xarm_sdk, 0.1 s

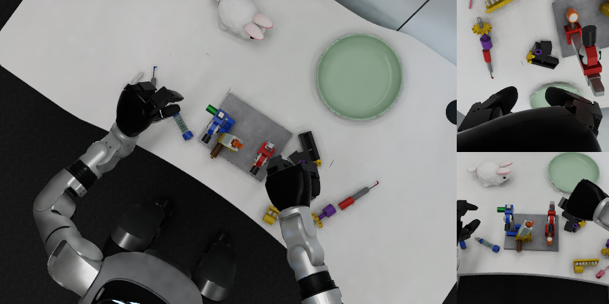R 346 -127 183, 42 -19 -89, 37 93 -2, 34, tips -11 53 135, -12 95 132, -47 33 64. L 359 165 149, 72 -55 -41, 48 -3 88, 30, tips 6 62 125, 8 100 131, 44 39 55. Camera 242 -26 1392, 6 4 -100, 50 -87 0
right.set_servo_cartesian([345.7, -126.7, 183.3, -178.8, 27.7, 158.6])
right.set_gripper_position(304)
right.move_thumb(-10.8, 52.5, 135.0)
right.move_index(-11.8, 95.3, 132.4)
right.move_middle(-46.7, 32.7, 64.2)
left.set_servo_cartesian([358.9, 165.1, 149.4, 115.3, 14.2, 59.1])
left.set_gripper_position(263)
left.move_thumb(6.0, 61.8, 124.8)
left.move_index(8.0, 99.6, 131.4)
left.move_middle(44.0, 38.6, 54.9)

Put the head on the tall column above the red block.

right.set_servo_cartesian([344.2, -155.6, 128.1, -177.6, 10.7, 146.2])
right.set_gripper_position(370)
right.move_thumb(-10.8, 52.9, 135.0)
right.move_index(-11.7, 94.7, 132.3)
left.set_servo_cartesian([358.9, 164.9, 149.4, 115.4, 14.2, 59.1])
left.set_gripper_position(298)
left.move_thumb(5.9, 62.2, 124.8)
left.move_index(8.0, 99.5, 131.4)
